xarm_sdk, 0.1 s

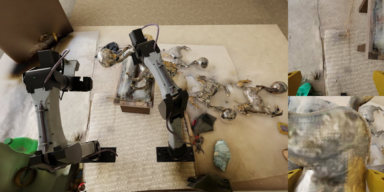R 475 -60 407, 60 -9 -80, 14 -97 21, 82. L 275 259 453, 48 -1 -88, -2 -100 0, 94. Camera -92 -49 1026, 47 0 -88, -1 -100 -1
right.set_servo_cartesian([474.9, -60.4, 406.8, 165.4, -34.5, 16.5])
right.set_gripper_position(743)
left.set_servo_cartesian([274.8, 259.3, 452.6, 179.8, -28.5, -0.9])
left.set_gripper_position(849)

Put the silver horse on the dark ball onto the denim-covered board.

right.set_servo_cartesian([481.4, -42.2, 365.0, 164.5, -29.3, 19.0])
right.set_gripper_position(376)
left.set_servo_cartesian([274.9, 259.5, 452.9, 179.8, -28.6, -0.9])
left.set_gripper_position(850)
